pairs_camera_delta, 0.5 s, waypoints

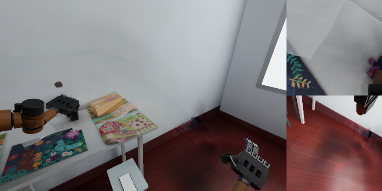R 525 366 807, -13 36 92, -99 5 -16, 150, tips -94 -46 167, -184 -206 115, -161 -231 111, -37 -90 42, -19 -109 34. L -481 149 938, -9 86 50, -51 -47 72, 29, tips -97 81 142, -91 106 142, -66 123 145, -37 91 42, -18 109 35. Base. Camera 530, -1 -91 -42

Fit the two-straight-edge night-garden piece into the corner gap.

R: position x=+0 y=-1 z=+0 thumb thumb_x=+0 thumb_y=+0 thumb_z=+0 index index_x=+0 index_y=+0 index_z=+0 middle middle_x=+0 middle_y=+0 middle_z=+0 ring ring_x=+0 ring_y=+0 ring_z=+0 little little_x=+0 little_y=+0 little_z=+0 | L: position x=+8 y=+2 z=-5 rotation rx=+0.4 ry=+0.1 rz=+0.8 grip=-1 thumb thumb_x=+0 thumb_y=+0 thumb_z=+0 index index_x=-1 index_y=+1 index_z=+0 middle middle_x=+1 middle_y=-1 middle_z=+0 ring ring_x=+0 ring_y=+0 ring_z=+0 little little_x=+0 little_y=+0 little_z=+0 | base forward=+0 left=+0 turn_left=-0.1
